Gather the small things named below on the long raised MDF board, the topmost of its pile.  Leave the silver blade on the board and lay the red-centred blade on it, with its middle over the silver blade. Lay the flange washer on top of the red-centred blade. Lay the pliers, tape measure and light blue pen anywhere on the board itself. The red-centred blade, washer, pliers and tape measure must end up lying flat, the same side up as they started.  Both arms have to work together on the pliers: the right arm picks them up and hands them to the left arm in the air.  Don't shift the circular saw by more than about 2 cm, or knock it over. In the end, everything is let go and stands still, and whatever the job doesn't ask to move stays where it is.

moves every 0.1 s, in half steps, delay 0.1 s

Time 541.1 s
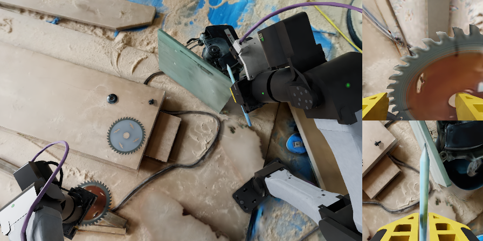C574 R531624305468589533586513549004 L433670234492598481541520589057

R432484516500502510500
R415484516500500510500
R435486523504504508500
R434490532505506506500
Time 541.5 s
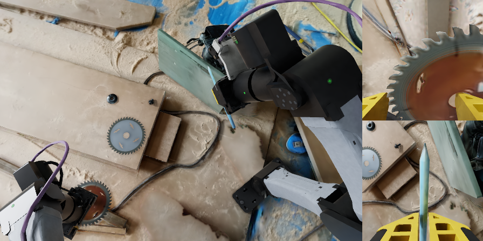C574 R519623302464589527583518553004 L433670234492598481541520589057

R426496539507504507500
R407498542510502507500
R425498545510504507500
R424504549511506505500
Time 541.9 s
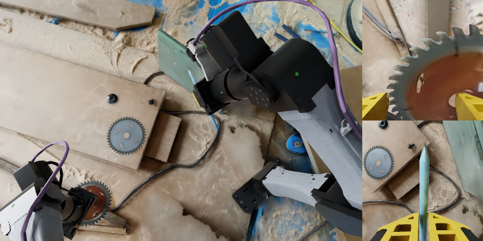C574 R509625302463590522581520556004 L433670234492598481541520589057

R423510554511506505500
R411520555510502502500
R424516549512502504500
R427522552510504502500
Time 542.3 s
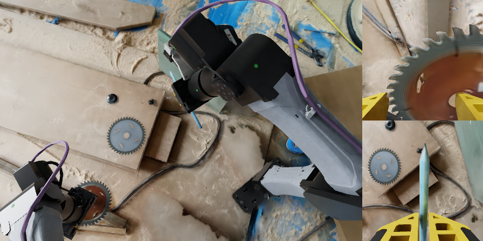C574 R499629304464591519579519558004 L433670234492598481541520589057

R426524553512504501500
R415536555510502500500
R427530552510504500500
R432536552510504500500
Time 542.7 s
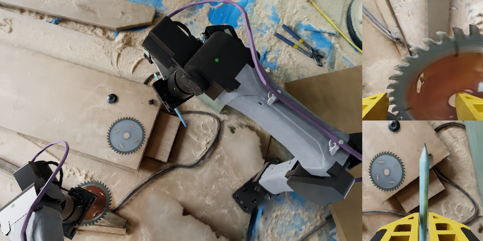C574 R490636306467593516578518560004 L433670234492598481541520589057

R432536555510504500500
R424548556510502497500
R436542550510504497500
R438550550508504496500
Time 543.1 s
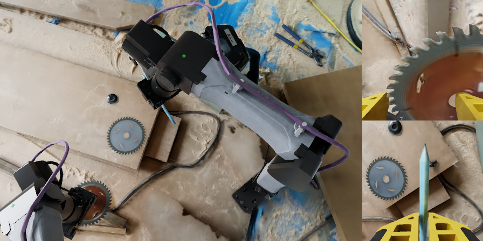C574 R483642309470594514578516561004 L433670234492598481541520589057

R437550551508504496500
R429558555507502493500
R441552549509504494500
R446558545507504493500
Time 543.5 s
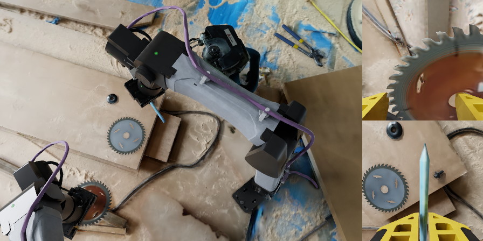C574 R474651313475596510577513562004 L433670234492598481541520589057

R448560546507502490500
R442566552507502490500
R447584548503502485500
R457594541499502480500
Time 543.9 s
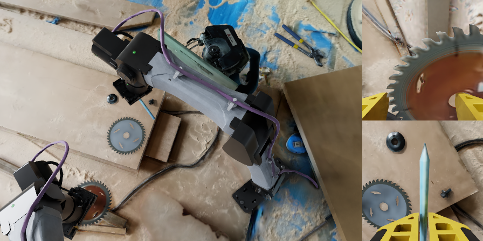C574 R466659317478597510577511563004 L433670234492598481541520589057

R468580536501502481500
R480574528499502480500
R493568520499502480500
R500560517499502480500
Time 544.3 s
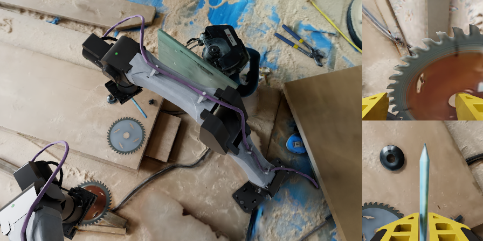C574 R460669321483598507577509563004 L433670234492598481541520589057

R505560513499502480500
R508556513498502482500
R509552511500502483500
R509542511500502486500
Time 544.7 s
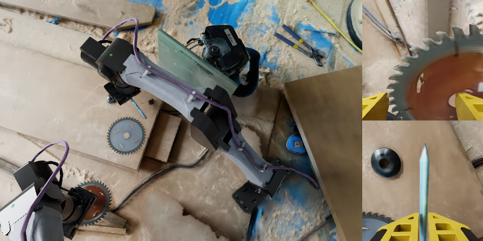C574 R459673321487599505577507563004 L433670234492598481541520589057

R511538512502502487500
R511534512504502488500
R509532511504502488500
R509532511504502488500
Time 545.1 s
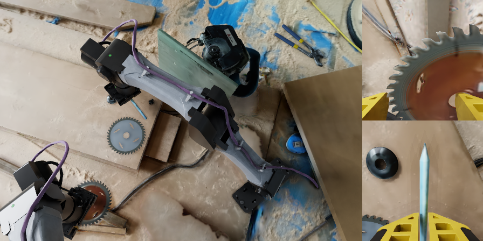C574 R459674321488599504577506563004 L433670234492598481541520589057

R509532511502502490500
R509532511504502491500
R508538513504502491500
R508542510504502491500
R506542509501502491500
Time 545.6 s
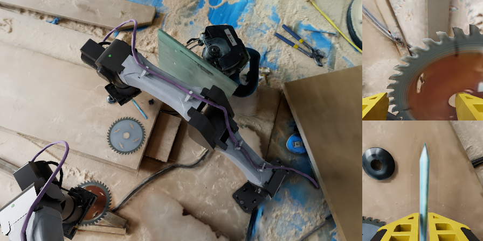C574 R460676321491599505578504563004 L433670234492598481541520589057

R503538507
R500532507
R499524509503500500517
R499520509503500500517
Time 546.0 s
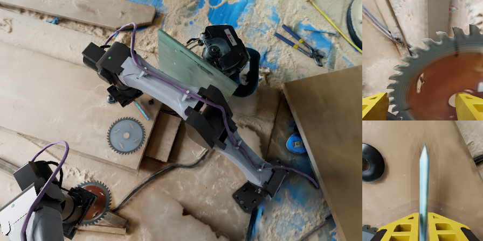C574 R461679321494600504578502563010 L433670234492598481541520589057

R497516508503500500510
R495510511
R495510511
R494510508
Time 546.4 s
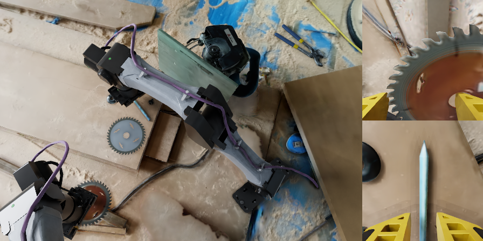C574 R461679321494600504578502563020 L433670234492598481541520589057

R497510508
R499510504
R502510501
R503508500
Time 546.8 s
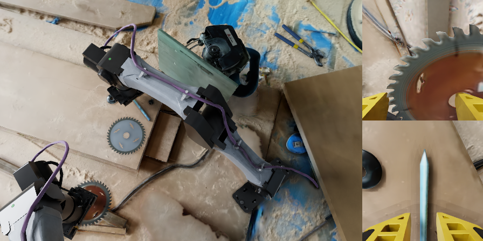C574 R460680322493600506578502563020 L433670234492598481541520589057

R503504500
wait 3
R500484500500500503500
R500470500504500505500
R506442495506504509540
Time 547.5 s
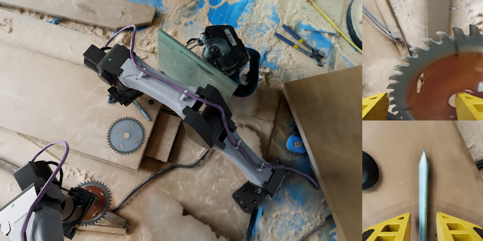C574 R460681322494600505578501563020 L433670234492598481541520589057

R511414491508506513540
R513400492509506516540
R526388484509514519528
R542388471507522517518
